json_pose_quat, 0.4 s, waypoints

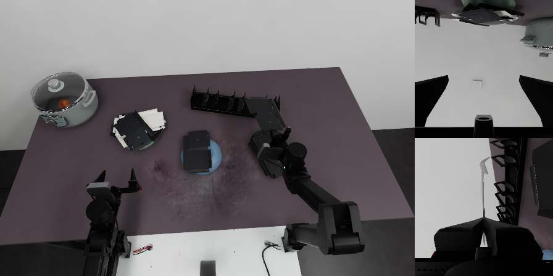R 405 -282 182, 96 18 -20, -23 20 -95, 0. L 243 319 183, 99 0 -14, -1 100 -9, 106. Camera -97 -3 986, 51 -1 -86, -3 -100 -1
{"right": {"position": [0.405, -0.282, 0.182], "rotation": [0.533, -0.531, 0.563, -0.342], "gripper": 0.000}, "left": {"position": [0.243, 0.319, 0.183], "rotation": [0.653, -0.032, 0.756, -0.030], "gripper": 0.106}}

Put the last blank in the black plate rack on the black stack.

{"right": {"position": [0.298, -0.325, 0.154], "rotation": [0.502, -0.648, 0.463, -0.336]}}
